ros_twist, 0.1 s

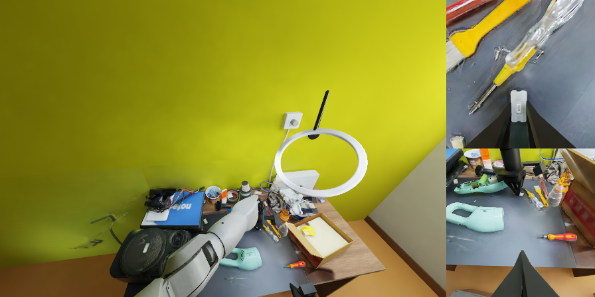R 308 -197 132, 85 14 -50, 17 -99 0, 0. L 594 -135 16, -5 -17 -99, -98 21 1, 18. Base. Camera 150 59 870, 83 1 -56, 1 -100 0

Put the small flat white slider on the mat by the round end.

right_twist: {linear: {x: 0.000, y: 0.000, z: 0.000}, angular: {x: 0.00, y: 0.00, z: 0.00}}
right_gripper: {position: 0.000}
left_twist: {linear: {x: 0.005, y: 0.001, z: -0.003}, angular: {x: 0.00, y: 0.03, z: 0.01}}
left_gripper: {position: 0.013}
cmd_vel: {linear: {x: 0.000, y: 0.000}, angular: {z: 0.00}}
